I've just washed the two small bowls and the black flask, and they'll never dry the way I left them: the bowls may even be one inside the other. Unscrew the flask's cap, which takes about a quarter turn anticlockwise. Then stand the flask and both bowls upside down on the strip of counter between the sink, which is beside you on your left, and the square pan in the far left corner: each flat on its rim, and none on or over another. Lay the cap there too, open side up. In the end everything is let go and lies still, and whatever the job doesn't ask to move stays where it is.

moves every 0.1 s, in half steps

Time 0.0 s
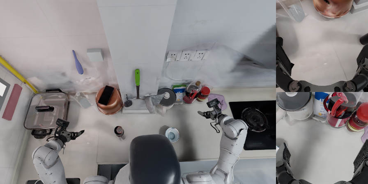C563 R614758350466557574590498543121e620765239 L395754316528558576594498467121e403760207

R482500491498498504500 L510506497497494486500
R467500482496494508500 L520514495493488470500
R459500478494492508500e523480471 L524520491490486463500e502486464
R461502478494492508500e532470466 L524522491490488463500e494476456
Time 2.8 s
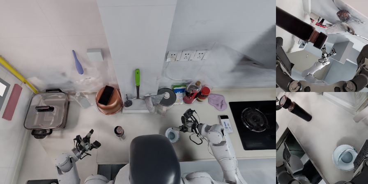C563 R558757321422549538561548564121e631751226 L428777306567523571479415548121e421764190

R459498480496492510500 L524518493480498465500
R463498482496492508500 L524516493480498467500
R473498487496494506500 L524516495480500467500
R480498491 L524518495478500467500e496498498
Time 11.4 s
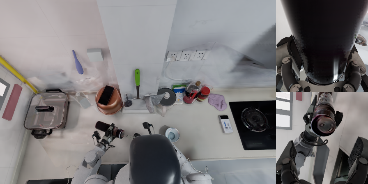C563 R482768303411526537534592517101e594782232 L457779321546524586484408534080e400749194

R488506497496502502500 L496498500502498506490
R490506498 L496500500502498506490
R490506498496502502500 L496500500
R490504498 L498500500502500504490
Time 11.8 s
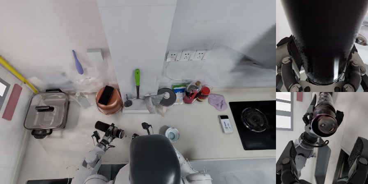C563 R480768303411526538533593515101e592782231 L456779321545524586486407534080e399749193

R494504498
R498504500
R500504502
hold
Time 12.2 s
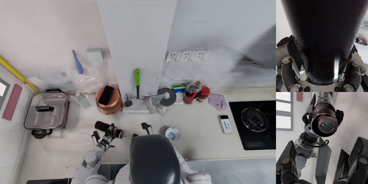C563 R479768302411526538533593514101e591782231 L456779321544525586487407533080e399749193

hold
hold
R482506509
R461512516
R449512519
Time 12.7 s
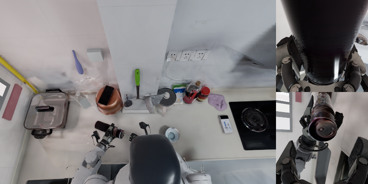C563 R475771304411527538534593513101e587783233 L456779321544525586487406533080e399749193

R449510519
R467504512
R471502511
R471504513
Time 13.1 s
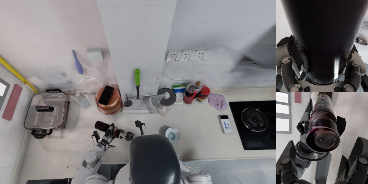C563 R468773307411527538534593513101e582784236 L456779321544525586487406533080e399749193

R473504511
R480502509
R482502507
R484502507
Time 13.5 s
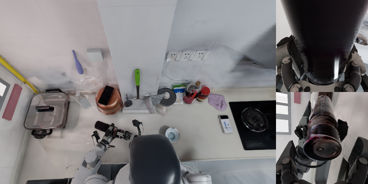C563 R464774309411526538534593513101e578785238 L456779321544525586487406533080e399749193

R488500505
R494498502502502500460
R498498500502502500460
R498498498500500500460
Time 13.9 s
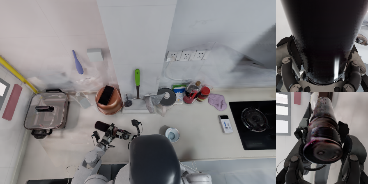C563 R463774310412526539534593514069e577785239 L456779321544525586487406533080e399749193

R498498498500500500460
R500500498500500500460
R500500500500500500460
R500498500500500500460
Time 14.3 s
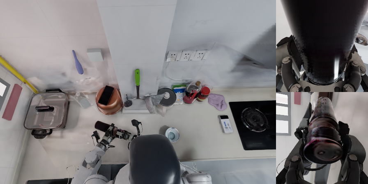C563 R463774310412526539534593514068e578784240 L456779321544525586487406533080e399749193

R500500500529490487490
R500500498557482477490
R500502498576476466490
R500502498582474462490
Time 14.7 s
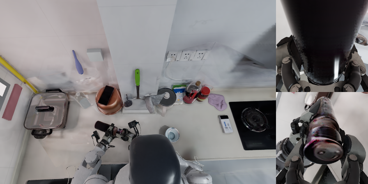C563 R463773309412525539544572553068e585781249 L456779321544525586487406533080e399749193

R500502500588472460490e545468570
R502502500590472458490e539464566
R502504500590474458490
R502502500592472459490
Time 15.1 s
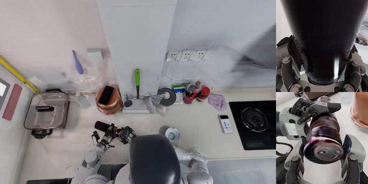C563 R462773309411525539542509590068e593774262 L456779321544525586487406533080e399749193

R502502502590472460490
R504502502586474462490
R504504504578478466490
R504502504570480467490e510470533
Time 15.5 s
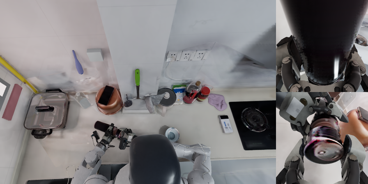C563 R463774308411525538520448583068e597766272 L455779321543525587488406533080e399749193

R506502502539488480490e509484514
R510500500510498495490 L508498498
R514498499 L506498498
R516498499
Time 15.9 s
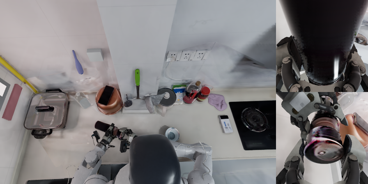C563 R464773307411526538515438577068e599765273 L456779321544524586487406533080e399749194

R510500500
R506502502
R504502504
R504502504
R502502504
R502502504
R502502504
R502502504
R502502504
R502502504
R502502504
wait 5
R516496495 L474506509
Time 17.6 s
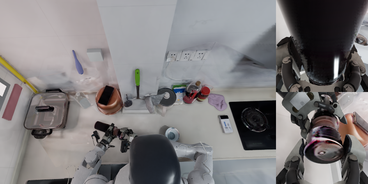C563 R466773308411526538515438577068e600764273 L455779321544524586487407533079e399748193

R531492488 L447514517500498502490
R525488483500498502490 L429514511500494510490
R511486481500494504490 L428510496499492516490
R505484482500488506490 L429506482499490522490
